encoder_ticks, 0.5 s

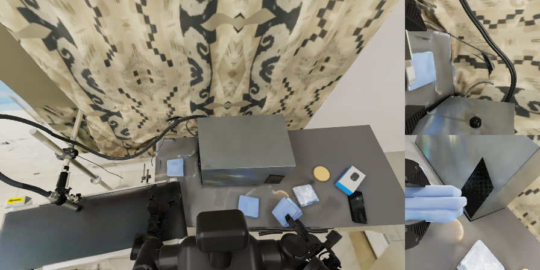R joints 107 -33 -32 -133 -86 -18 29, 153 -393 114, 84 26 -48, -14 -74 -65, 46. L joints 48 14 9 -142 14 14 -4, 368 228 145, 95 -16 -28, -16 -99 0, 108. Camera 6 36 1298, 49 -1 -87, -7 -100 -2
3270,1674,1687,533,1069,1838,2382,46,2599,2205,2149,430,2204,2212,2005,108

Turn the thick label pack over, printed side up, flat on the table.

3125,1756,1702,675,1773,1642,2231,35,2599,2205,2149,430,2204,2212,2005,108
